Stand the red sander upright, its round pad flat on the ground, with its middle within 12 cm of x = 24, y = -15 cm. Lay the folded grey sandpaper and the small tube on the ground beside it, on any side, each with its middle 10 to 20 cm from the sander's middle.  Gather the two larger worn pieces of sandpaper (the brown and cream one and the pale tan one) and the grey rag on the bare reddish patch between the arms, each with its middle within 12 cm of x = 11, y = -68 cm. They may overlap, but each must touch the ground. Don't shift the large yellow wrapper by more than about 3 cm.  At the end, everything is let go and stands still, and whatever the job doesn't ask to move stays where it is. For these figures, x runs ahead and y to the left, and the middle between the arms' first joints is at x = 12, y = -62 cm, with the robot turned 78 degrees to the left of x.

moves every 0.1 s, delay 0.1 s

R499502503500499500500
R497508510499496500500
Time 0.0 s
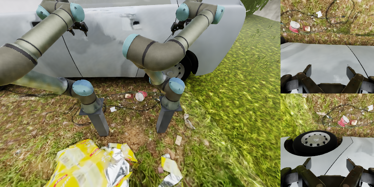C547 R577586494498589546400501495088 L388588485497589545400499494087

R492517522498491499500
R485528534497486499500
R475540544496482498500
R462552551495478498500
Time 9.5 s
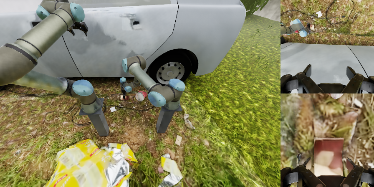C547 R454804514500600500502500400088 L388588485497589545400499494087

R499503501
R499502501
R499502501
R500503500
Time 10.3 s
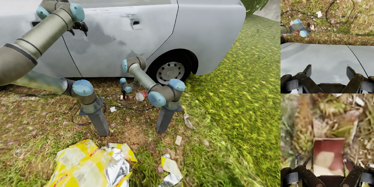C547 R454806514500600500502500400088 L388588485497589545400499494087

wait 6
R500503500
R500505500
R500507500
R500507500
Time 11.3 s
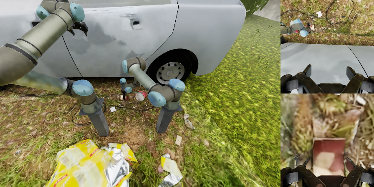C547 R454807515500600500502500400088 L388588485497589545400499494087

R500506500
R500505500
R500504499500500500460
R500503499500500500460
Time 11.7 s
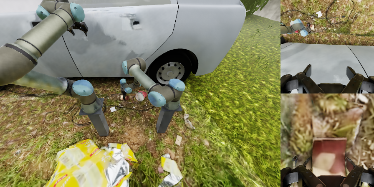C547 R453809515500600500502500400088 L388588485497589545400499494087

R500502499500500500460
R500501500500500500460
R500500500500500500460
R500500500500500500460
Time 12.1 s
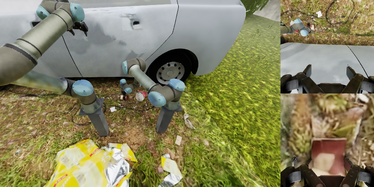C547 R454810515500600500502500400080 L388588485497589545400499494087

R500495500
R500489500
R500484500
R499483501
R500483501
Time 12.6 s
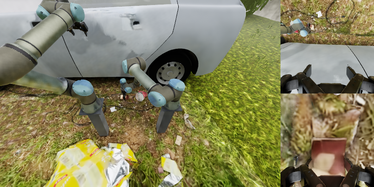C547 R454807514500600500502500400080 L388588485497589545400499494087

R500483501
R500483501
R499483501
R500483501
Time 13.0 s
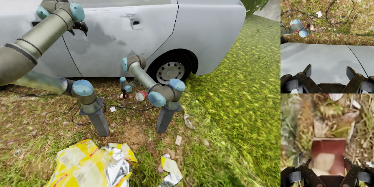C547 R454801514500600500502500400080 L388588485497589545400499494087

R500483501
R500484500
R500483501
R500489501
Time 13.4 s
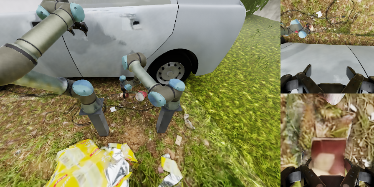C547 R454796514500600500502500400080 L388588485497589545400499494087

R500494501
hold
hold
R495501490
R484504461
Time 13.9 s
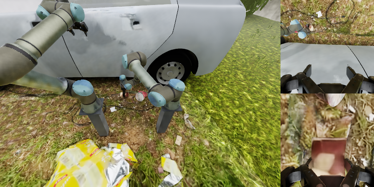C547 R454794514500600500502500400080 L388588485497589545400499494087

R469509419500498500490
R463513377500497500490
R468514346500496500490
R484510392
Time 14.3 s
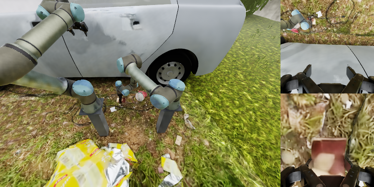C547 R443797484500600500504500400080 L388588485497589545400499494087

R496508383500497500490
R510505366500497500490
R511505379500497500490
R525501389500497500490
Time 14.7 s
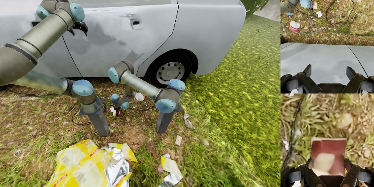C547 R441799436500600500508500400080 L388588485497589545400499494087

R538497388500497500490
R536497398500497499490
R539495418500498500490
R542494428500498500490
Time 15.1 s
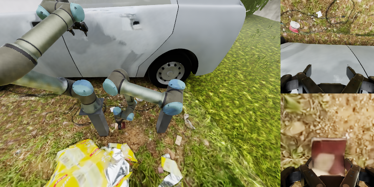C547 R451798401500600500512500401080 L388588485497589545400499494087

R554491418
R535494452
R517497479
R505500495
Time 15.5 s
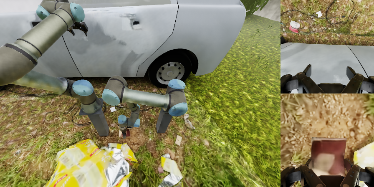C547 R465796378500600500513500401080 L388588485497589545400499494087

hold
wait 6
R500506500
R500511500
R499516500
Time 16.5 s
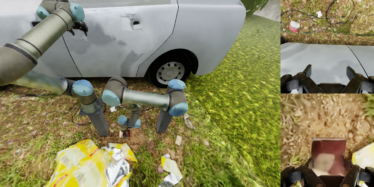C547 R466796377500600500513500401080 L388588485497589545400499494087

R499516500
R499516500
R499516500
R499516500
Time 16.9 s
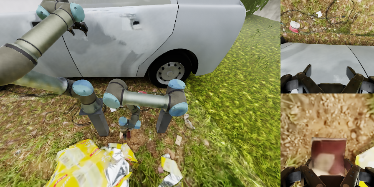C547 R466803377500600500513500401080 L388588485497589545400499494087

R499516500
R499512500
R499509500
R499506500500499500514
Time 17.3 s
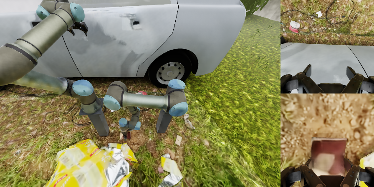C547 R466808377500600500513500401080 L388588485497589545400499494087

R499504500500499500508
R499502500500499500508
R499501500500500500507
R499495500
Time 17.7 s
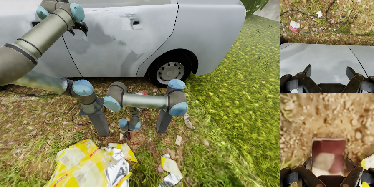C547 R466809377500600500514500401088 L388588485497589545400499494087

R499489500
R499484500
R498483500
R498483500
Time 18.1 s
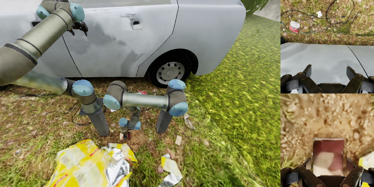C547 R467806377500600500514500401088 L388588485497589545400499494087

R498484500
R498484500
R499484500
R499483500
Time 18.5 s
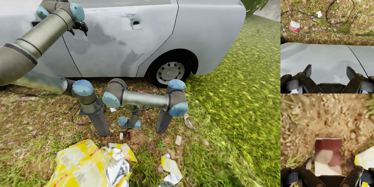C547 R466800377500600500514500401088 L388588485497589545400499494087

R499484500
R498484500
R498484500
R498484500
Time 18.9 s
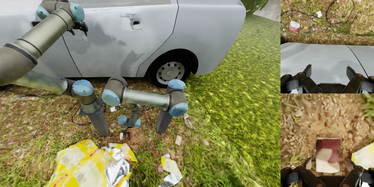C547 R467794377500600500514500401088 L388588485497589545400499494087

R499483500
R499489500
R499494500
hold
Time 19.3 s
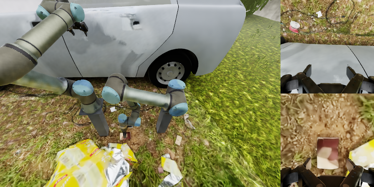C547 R466790377500600500514500401088 L388588485497589545400499494087

hold
R501500496
R506501487500498500500
R516502472500495499500
R528504458499493497500
R540504446499491496500
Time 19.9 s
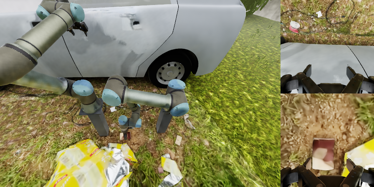C547 R468790373500600500516500401088 L388588485497589545400499494087

R552505439498489495500
R565505435499487495500
R576505436499486494500
R587504439500484494500
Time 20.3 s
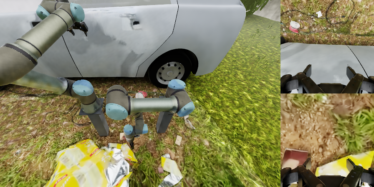C547 R488791349507600498531496405088 L388588485497589545400499494087

R598504446501483493500
R606503456502482493500
R612502469503482493500
R615501483504482493500
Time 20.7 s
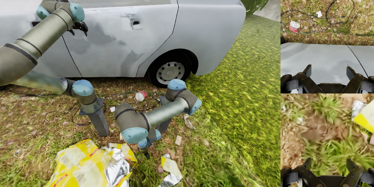C547 R523793330515599502550494414088 L388588485497589545400499494087

R614501497505482494500
R610499511505482495500
R604498524506482495500
R595497535506482496500
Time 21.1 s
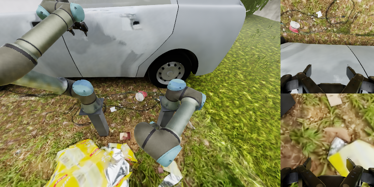C547 R563792328521597512568494427088 L388588485497589545400499494087

R585497542507483497500
R572496548506484498500
R561496549506486499500
R549496549506488499500
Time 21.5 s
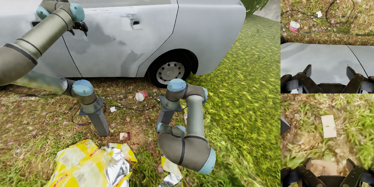C547 R593791343521595524582497442088 L388588485497589545400499494087

R539496544505490500500
R528496538505491500500
R519497529503493500500
R511499519502496500500
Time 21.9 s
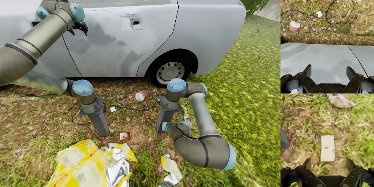C547 R606790356518593531588499452088 L388588485497589545400499494087

R505500509
R501500503
hold
hold
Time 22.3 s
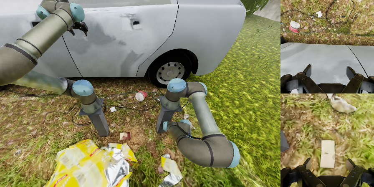C547 R609789361517593533589500455088 L388588485497589545400499494087

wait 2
R501505503500500500493
R502510504500500500493
R503515505500500500493
R503515504
R503515504
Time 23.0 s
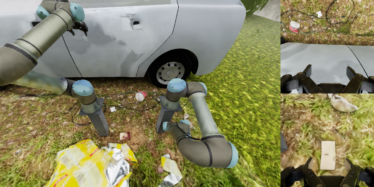C547 R609793362517593533589500455081 L388588485497589545400499494087

R503515504
R503515504
R503514504
R502509502
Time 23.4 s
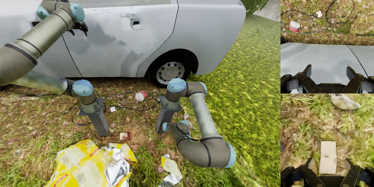C547 R610798364517593533589500455081 L388588485497589545400499494087

R502508502500501500500
R501509502
R502511503
R502509502
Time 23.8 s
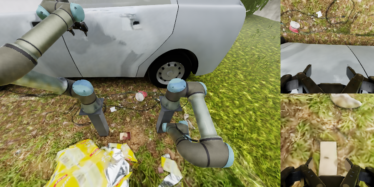C547 R611801365517593534589500454081 L388588485497589545400499494087

R502508502
R501507502
R501507502
R501505501
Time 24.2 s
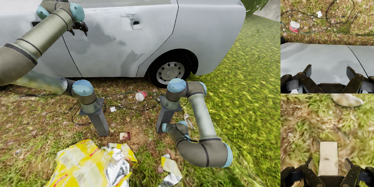C547 R611803366517593534589500454081 L388588485497589545400499494087

R502505501
R502505501
R501505501
R501505501
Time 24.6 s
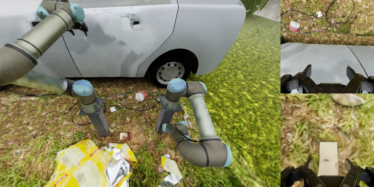C547 R612805366517593533589500454081 L388588485497589545400499494087

R501504501
R501504500
R501503500
R501504500
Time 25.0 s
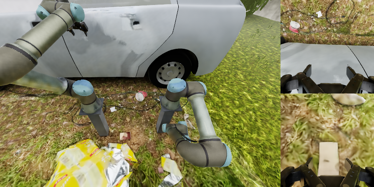C547 R612807367517593533589500454081 L388588485497589545400499494087

R501504501
R501504501
R501503501
R501503501
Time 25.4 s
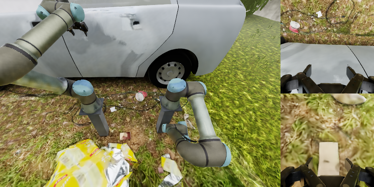C547 R612808367517593533589500454081 L388588485497589545400499494087

R501503501
R501503501
R501503500
R501503500
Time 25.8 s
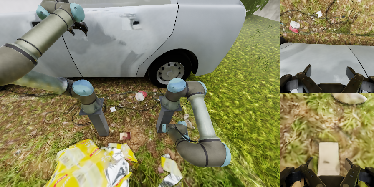C547 R612808367517593533589500454081 L388588485497589545400499494087

R501503500
hold
hold
hold
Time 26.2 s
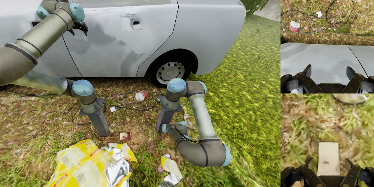C547 R612809367517593533589500454081 L388588485497589545400499494087

hold
R500502500500501500463
R500503501500501500463
R500503501500501500464
R500501500500500500480
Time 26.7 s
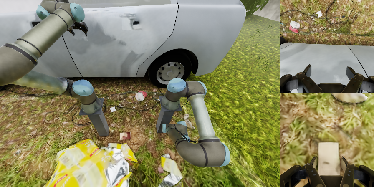C547 R613810368517593533589500454060 L388588485497589545400499494087

R500500499500500500488
R500500499500500500488
R499495498500500500488
R498491496
R498487495
R497487495
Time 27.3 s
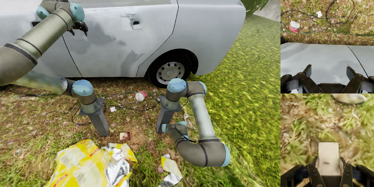C547 R612809367518593533589500454056 L388588485497589545400499494087

R497487495
R497487495
R498487495
R497487495
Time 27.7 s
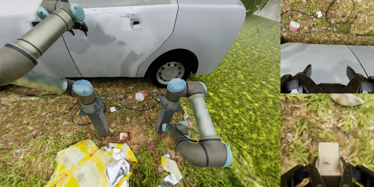C547 R612804365518593533589500454056 L388588485497589545400499494087

R498491497
R498496498
hold
hold
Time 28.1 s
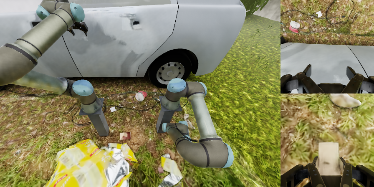C547 R611801364518593533589500453056 L388588485497589545400499494087

hold
R496498497
R485493489498498500490
R469487481496495500490
R453482475495493501490
R444479475495493501490
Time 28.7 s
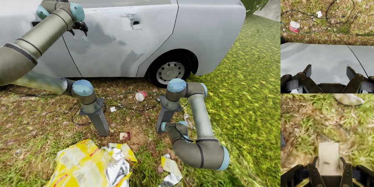C547 R604798360516594531590499457056 L388588485497589545400499494087

R440477479496493502490
R443477486497493502490
R452481493498494502490
R469487497499496501490
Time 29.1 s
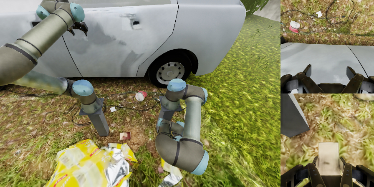C547 R583791354511595528594499465056 L388588485497589545400499494087

R486494499
R496498499
hold
hold
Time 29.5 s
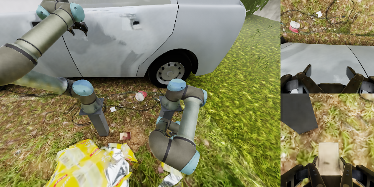C547 R578788353510596528595499467056 L388588485497589545400499494087

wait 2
R495501498
R480506491500499500490
R458513482500498501490
R434520476500497501490
R415522478501497501490
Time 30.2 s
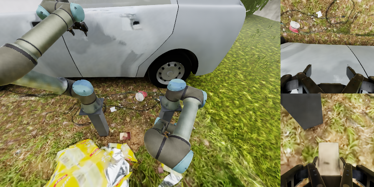C547 R568791350509595528595500469056 L388588485497589545400499494087

R399522485502497501490
R390519496503497500490
R387515508504497500490
R393510519504497499490
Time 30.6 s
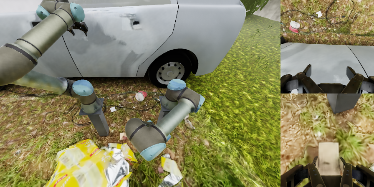C547 R533799346508595531596501473056 L388588485497589545400499494087

R406506527504497498490
R427503528503498498490
R453501520
R479500509
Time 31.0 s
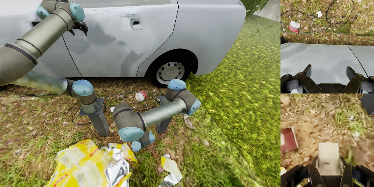C547 R501801355509593536597500476056 L388588485497589545400499494087

R494500502
hold
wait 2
R499505501
R500509503
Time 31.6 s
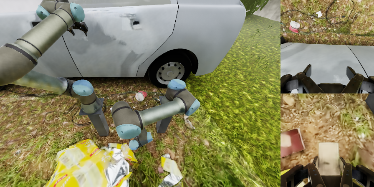C547 R498801357509593536597500476056 L388588485497589545400499494087

R501513505
R503513506
R502514505
R503513505
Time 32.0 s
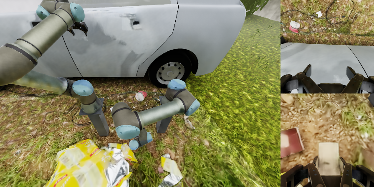C547 R498805358509593536597500476056 L388588485497589545400499494087

R502510504
R502508504
R501505502500500499516
R501504502500500499516
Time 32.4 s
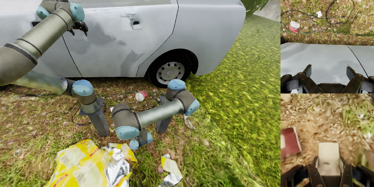C547 R498808360509593536597500476056 L388588485497589545400499494087

R501502501500500499516
R501501500500500500508
R501496498
R501492496
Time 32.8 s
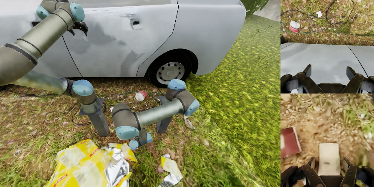C547 R498809360509593536597500476072 L388588485497589545400499494087

R500487495
R499487494
R499487495
R499487495
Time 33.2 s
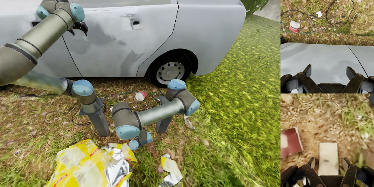C547 R498805358509593536597500476072 L388588485497589545400499494087

R499487495
R500486494
R500491496
R500496498
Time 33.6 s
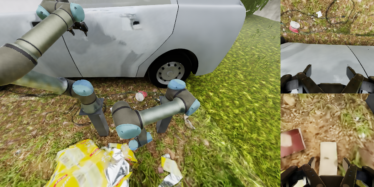C547 R498800357509593536597500476072 L388588485497589545400499494087

hold
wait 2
R495498512501506501500
R483494540504518503500
R475490566506530505500
